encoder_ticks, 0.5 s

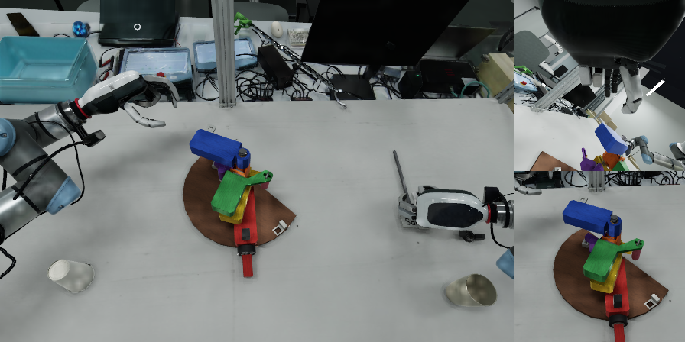R joints 62 -96 87 -150 -130 -165, 524 -594 26, 36 -2 -93, 7 100 0, 38, tips -29 108 192, -30 161 193, -52 159 185, -19 106 114, -62 116 85. L joints -55 -122 -76 -31 98 52, 689 142 297, -56 -83 8, -79 50 -34, 58, tips -66 -93 182, -64 -170 185, -84 -159 173, -37 -102 119, -79 -117 77. Camera 186 -29 844, 50 -7 -86, -6 -100 5
2751,953,3040,341,567,174,38,-29,108,192,-30,161,193,-52,159,185,-19,106,114,-62,116,85,1421,658,1179,1697,3168,2636,58,-66,-93,182,-64,-170,185,-84,-159,173,-37,-102,119,-79,-117,77

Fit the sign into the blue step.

2748,959,3030,343,567,177,26,-29,113,189,-30,156,190,-52,159,185,-18,106,114,-62,116,85,1421,658,1179,1697,3168,2636,60,-66,-94,181,-64,-170,185,-84,-159,173,-37,-102,119,-79,-117,77
